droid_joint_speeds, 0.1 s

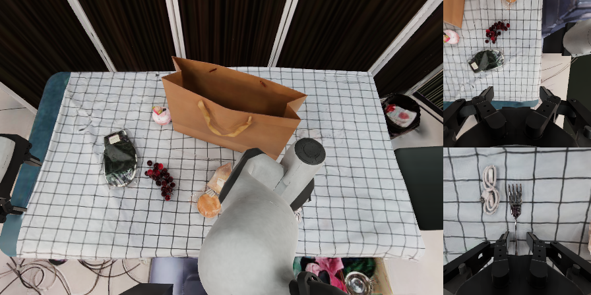R joints -103 -39 121 -144 63 147 99, 426 -212 19, -1 -7 -100, 1 100 -7, 34. L joints 7 -38 12 -145 9 108 60, 329 385 353, -1 1 -100, -100 1 1, 85. Camera 234 11 840, 37 -1 -93, 3 -100 3

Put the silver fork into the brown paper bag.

[0.00, 0.00, 0.00, 0.00, 0.00, 0.00, 0.00, 0.64, 0.00, 0.00, 0.00, 0.00, 0.00, 0.00, 0.00, 0.00]
